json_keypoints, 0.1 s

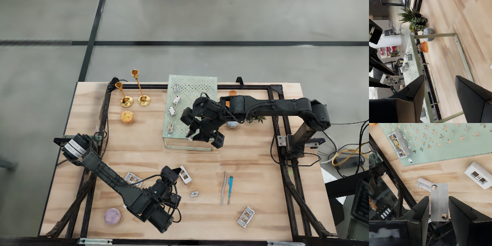R 1 -5 222, -13 60 -79, -42 -75 -51, 20. L -125 47 170, 69 -60 -39, -29 27 -92, 32. Camera -310 10 1022, 42 1 -91, 1 -100 -1
{"right": {"points": [16.6, -77.4, 316.1, 9.3, 9.9, 231.7, -7.3, -20.2, 211.4]}, "left": {"points": [-208.0, 118.7, 217.3, -132.1, 53.6, 146.0, -117.2, 39.4, 193.8]}}

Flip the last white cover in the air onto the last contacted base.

{"right": {"points": [20.5, -79.4, 316.9, 15.3, -4.4, 222.8, 8.0, -20.1, 212.8]}, "left": {"points": [-211.5, 108.0, 215.6, -139.9, 47.0, 136.9, -119.8, 34.5, 181.0]}}
